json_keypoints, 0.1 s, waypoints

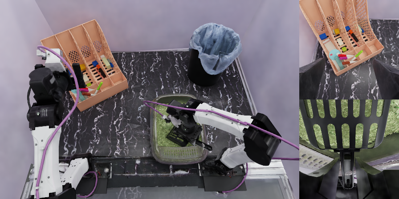R 114 -181 85, -5 -8 -100, 78 -62 1, 31. L 294 328 367, 97 6 -25, 5 -100 -4, 88. Camera -182 6 952, 51 1 -86, -1 -100 -2
{"right": {"points": [119.4, -171.1, 204.6, 93.6, -164.6, 84.8, 133.7, -196.4, 85.4]}, "left": {"points": [178.2, 320.8, 397.0, 296.9, 274.3, 364.6, 291.1, 382.1, 368.6]}}

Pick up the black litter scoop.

{"right": {"points": [121.8, -169.4, 202.5, 107.3, -171.9, 82.9, 122.9, -184.3, 83.0]}, "left": {"points": [178.2, 320.8, 397.0, 297.0, 274.3, 364.6, 291.2, 382.1, 368.7]}}
